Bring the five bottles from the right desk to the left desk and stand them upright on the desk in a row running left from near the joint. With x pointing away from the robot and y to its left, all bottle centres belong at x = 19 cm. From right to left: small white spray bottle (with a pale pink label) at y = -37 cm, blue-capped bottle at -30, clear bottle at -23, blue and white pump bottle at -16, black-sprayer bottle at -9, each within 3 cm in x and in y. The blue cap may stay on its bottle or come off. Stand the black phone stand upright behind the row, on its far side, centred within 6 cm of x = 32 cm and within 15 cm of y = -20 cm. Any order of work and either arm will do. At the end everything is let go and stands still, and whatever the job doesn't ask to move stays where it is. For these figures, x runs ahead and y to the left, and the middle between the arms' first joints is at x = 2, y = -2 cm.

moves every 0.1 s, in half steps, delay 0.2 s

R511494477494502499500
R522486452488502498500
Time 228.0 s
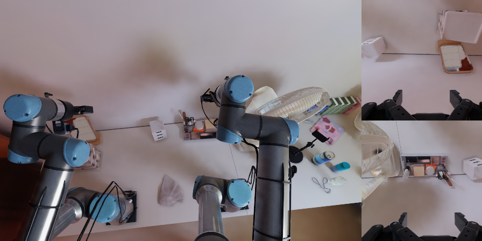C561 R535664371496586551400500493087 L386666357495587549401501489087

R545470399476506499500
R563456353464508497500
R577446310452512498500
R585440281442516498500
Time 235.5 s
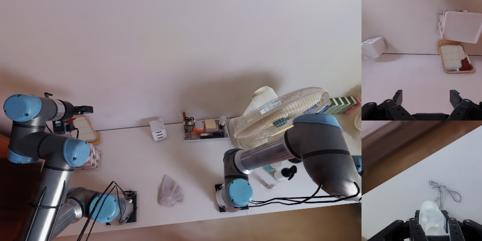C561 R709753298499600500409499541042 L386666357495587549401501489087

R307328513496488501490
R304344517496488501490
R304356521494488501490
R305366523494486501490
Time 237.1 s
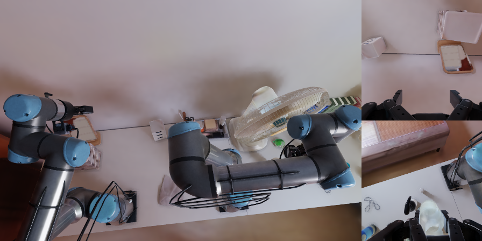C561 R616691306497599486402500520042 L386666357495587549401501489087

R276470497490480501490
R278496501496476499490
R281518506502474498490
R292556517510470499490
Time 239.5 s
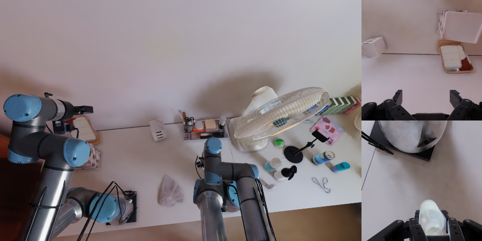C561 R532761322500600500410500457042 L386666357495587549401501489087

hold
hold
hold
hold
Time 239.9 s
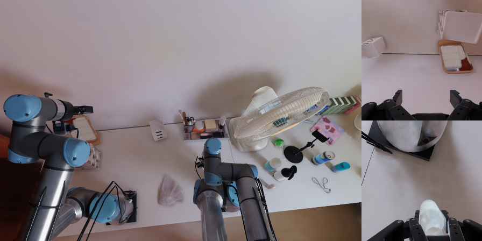C561 R532761322500600500410500457042 L386666357495587549401501489087

R500498500500500500529
R500498500500500500529
R502498500500500500529
R502498500500500500529
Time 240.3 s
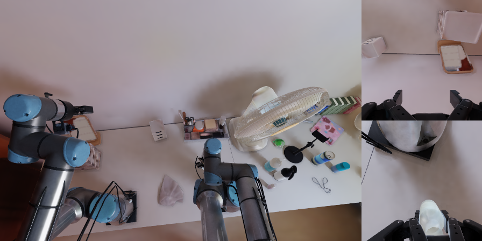C561 R532762322500600500410500457042 L386666357495587549401501489087

R502498500500500500527
R502498502500500500511
hold
hold
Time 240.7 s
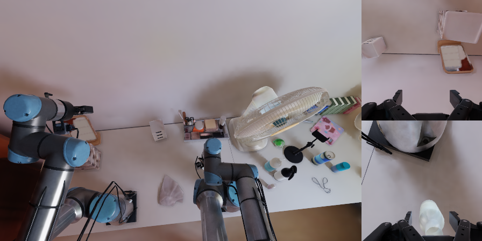C561 R532761321500600500410500457071 L386666357495587549401501489087

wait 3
R500474498
R500448498
R507388495
R513338492498502500500
R540296475490504497500
R562272458485506494500
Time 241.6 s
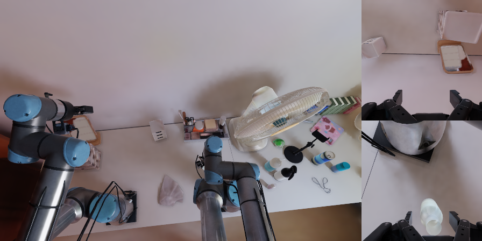C561 R532757322500600500410500457071 L386666357495587549401501489087

R589272437477506489500
R609280419474506486500
R625302409470502486500
R635320405468498486500
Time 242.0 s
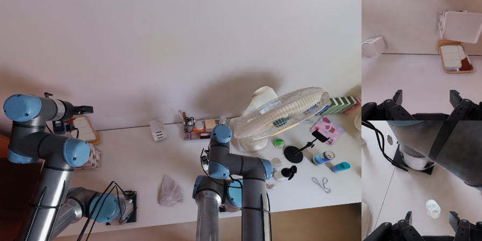C561 R539730318502600494409500459071 L386666357495587549401501489087

R649344408466490485500
R661360412466484485500
R677384424468474484500
R692404434470466484500
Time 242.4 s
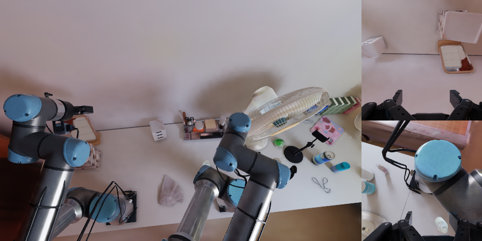C561 R556707308509598481409501459071 L386666357495587549401501489087

R706436452476456487500
R718460468479448487500
R722492482485442490500
R723518493491436495500
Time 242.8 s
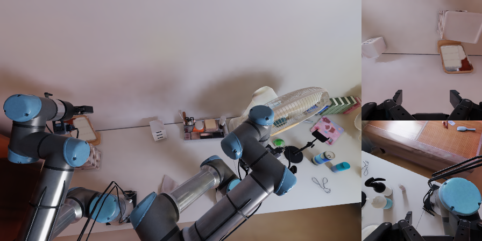C561 R579695302519594472416501446071 L386666357495587549401501489087

R720542500494432497500
R715562506498428500500
R711580505500424502500
R705594504500422502500
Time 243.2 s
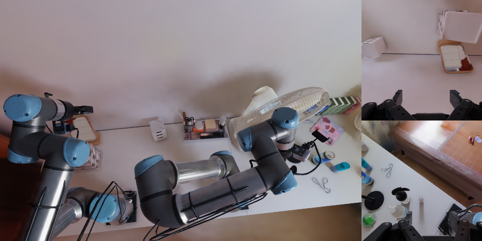C561 R606696301528592474432500427071 L386666357495587549401501489087

R698608499501416504500
R692618497501414504500
R683628485501408504500
R676636476502402502500
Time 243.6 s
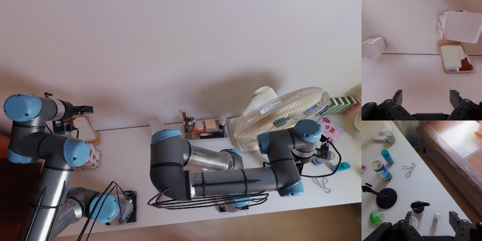C561 R631707302534593485459500409071 L386666357495587549401501489087

R664644461500396500500
R654648447500390498500
R630644434501386494500
R609640423503382490500
